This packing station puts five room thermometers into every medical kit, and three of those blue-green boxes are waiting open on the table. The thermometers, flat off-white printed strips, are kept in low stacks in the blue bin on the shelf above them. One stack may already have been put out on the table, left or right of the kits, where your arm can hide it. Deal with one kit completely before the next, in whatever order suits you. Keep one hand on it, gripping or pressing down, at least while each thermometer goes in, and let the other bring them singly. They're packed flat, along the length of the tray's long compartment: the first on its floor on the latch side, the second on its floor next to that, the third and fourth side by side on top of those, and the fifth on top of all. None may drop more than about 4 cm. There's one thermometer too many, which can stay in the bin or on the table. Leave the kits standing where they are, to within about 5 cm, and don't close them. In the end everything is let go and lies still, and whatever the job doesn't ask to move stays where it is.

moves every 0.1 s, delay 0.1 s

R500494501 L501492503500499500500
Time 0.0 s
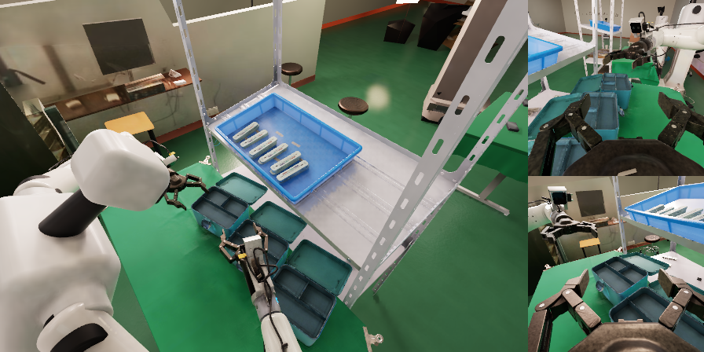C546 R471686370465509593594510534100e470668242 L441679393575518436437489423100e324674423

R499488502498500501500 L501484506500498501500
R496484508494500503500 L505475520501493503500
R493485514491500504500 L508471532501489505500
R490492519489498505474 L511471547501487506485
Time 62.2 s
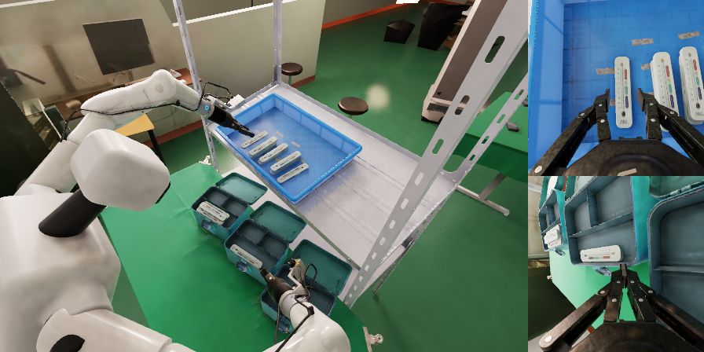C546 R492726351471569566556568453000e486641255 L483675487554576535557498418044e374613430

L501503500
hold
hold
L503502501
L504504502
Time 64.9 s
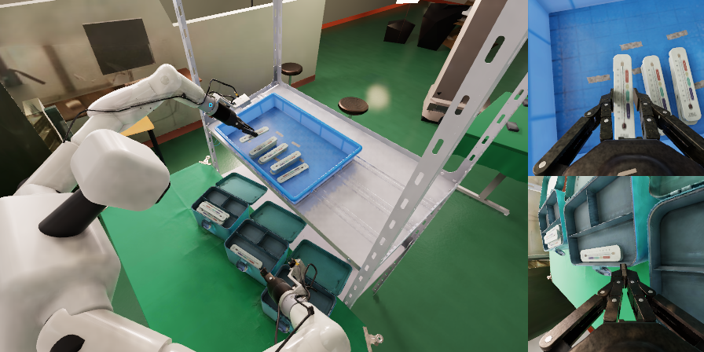C546 R492726351471569566556568453000e486641255 L488674485555578531549500413030e381613427

L502477435500516503490
L496484433500516503490
L487494437500515504490
L485497438500514503490
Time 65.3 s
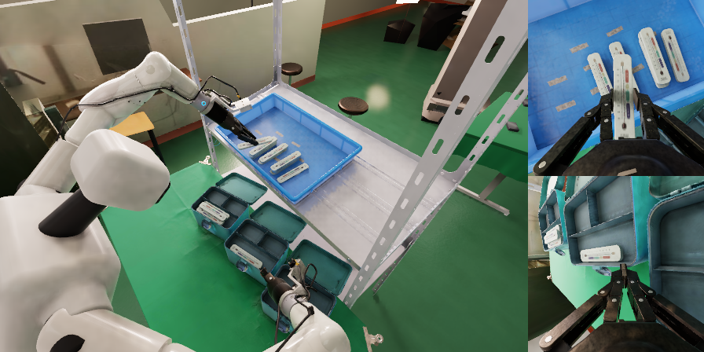C546 R492726351471569566556568453000e486641255 L490664455556581516526501403030e379605425

L484504437500515503490
L484508439500515504490
L486516440500515504490
R500501500 L489519439500515504490
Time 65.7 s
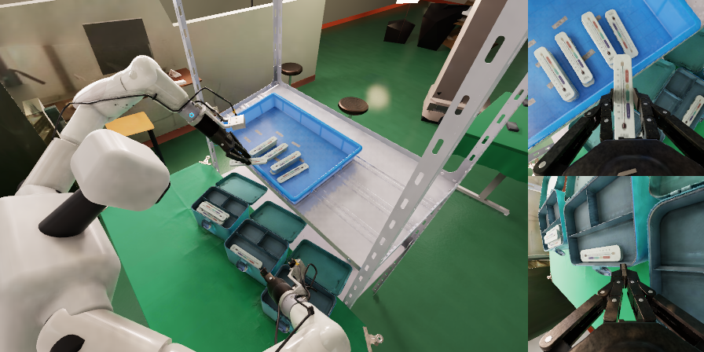C546 R492726351471569566556568453000e486641255 L484667428554584503504502400030e374604427

R500502499 L491528441500515504490
R500502499 L494532441499516505490
R500503499 L498540444499516506490
R500504499 L502544447499516505490
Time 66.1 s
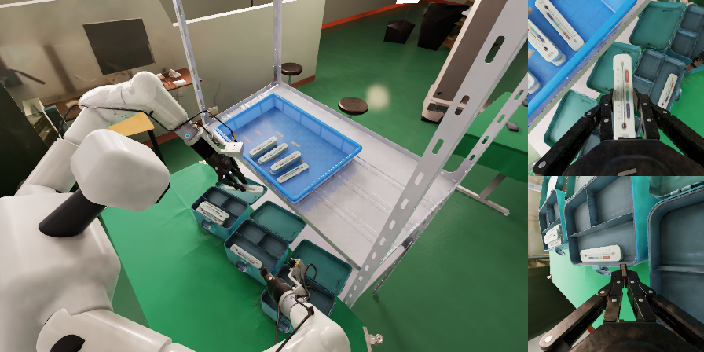C546 R492726351471569566556568453000e486641255 L481678404548587492481501402030e377608427

R500503499 L504551450499517505490
R501503499 L505554454499516504490
R500503499 L507557458500514503490e525529493
R500503499 L507560462500515503490e526532490
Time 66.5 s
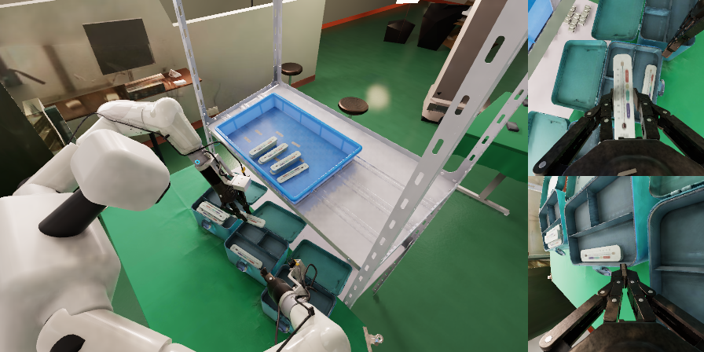C546 R492726351471569566556568453000e486641255 L483698385541589481459499409030e386618426

R501503499 L506553470500513503490
R501503499 L505547478500509503490
R500503499 L503533487500506502490
R500503499 L501522493499503501490
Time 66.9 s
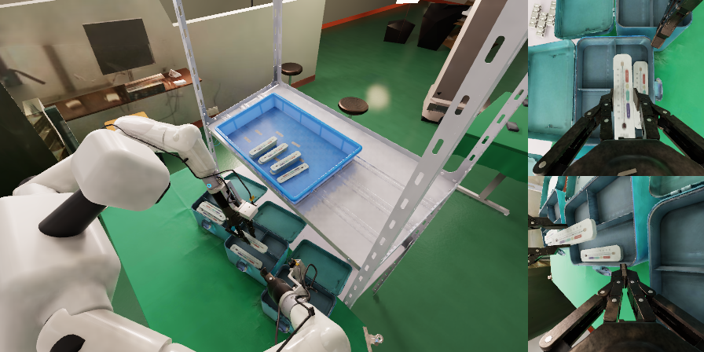C546 R492726351471569566556569453000e486641255 L486716376535591476445499416030e394629422

R501503499 L501510498
R501503499 L499504500
R500503499
R500503499
